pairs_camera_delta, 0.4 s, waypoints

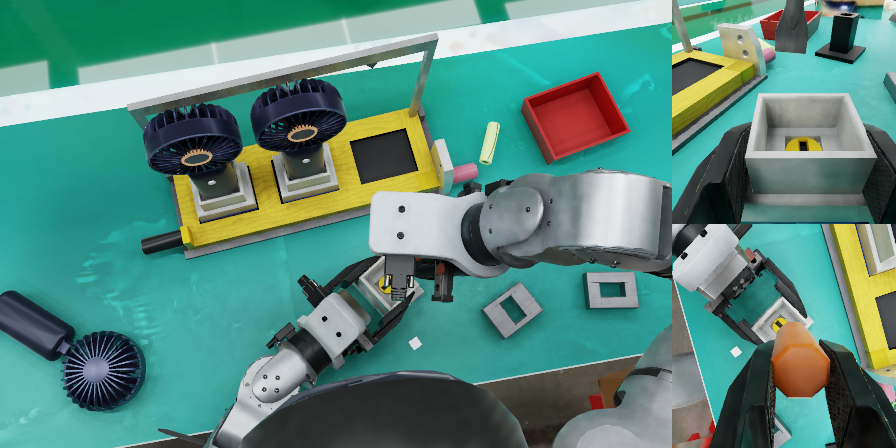R 68 28 582, -44 17 88, 6 -97 22, 22. L 61 62 698, 73 -60 32, 67 72 -17, 49. Camera 731, 0 -25 -97

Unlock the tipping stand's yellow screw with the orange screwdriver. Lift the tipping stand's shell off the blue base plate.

R: position x=-8 y=+16 z=+21 rotation rx=-1.7 ry=+5.4 rz=-1.3 grip=-22 | L: position x=+0 y=+0 z=+0 grip=-41
